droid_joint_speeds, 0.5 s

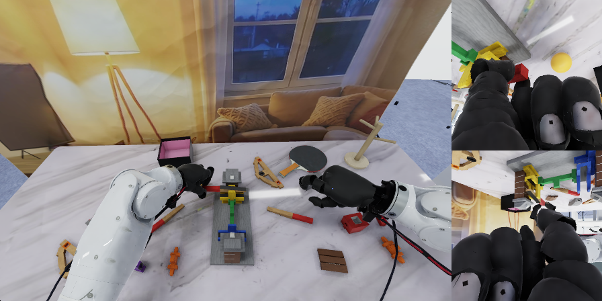R joints -20 -19 -18 -89 -34 -30 -44, 443 -211 196, 10 61 -78, -84 -37 -40, 18, tips -52 -116 189, -42 -142 197, -50 -116 104, -25 -109 113, -14 -106 107. L joints 75 -86 -79 -85 75 -20 -40, 534 62 99, -1 -51 -86, 100 -1 -1, 12, tips -15 126 205, -5 134 200, -23 116 122, -2 109 119, 11 106 112. Camera 164 -9 619, 72 1 -69, 0 -100 -2

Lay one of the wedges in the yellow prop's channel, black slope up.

[0.00, 0.00, 0.00, 0.00, 0.00, 0.00, 0.00, 0.79, 0.000, 0.000, 0.000, 0.000, 0.000, 0.000, 0.000, 0.000, 0.000, 0.000, 0.000, 0.000, 0.000, 0.000, 0.000, 0.01, 0.00, 0.01, 0.07, 0.03, -0.01, 0.08, 1.00, 0.000, 0.000, 0.000, 0.000, 0.000, 0.000, 0.000, 0.000, 0.000, 0.000, 0.000, 0.000, 0.000, 0.000, 0.000]
